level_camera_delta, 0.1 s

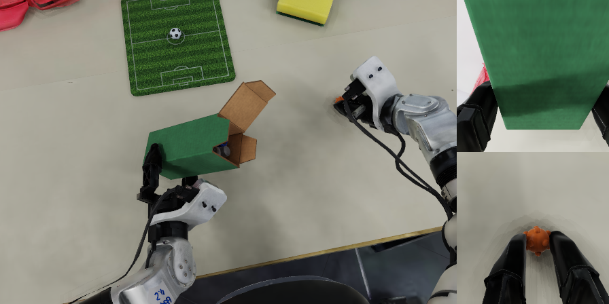R 207 660 341, -47 71 53, 75 2 66, 21. L -85 604 212, -5 17 98, 61 79 -11, 64. Camera 672, 0 94 35, 100 0 0

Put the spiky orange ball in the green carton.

R498501499500499500479 L500500500500500500459
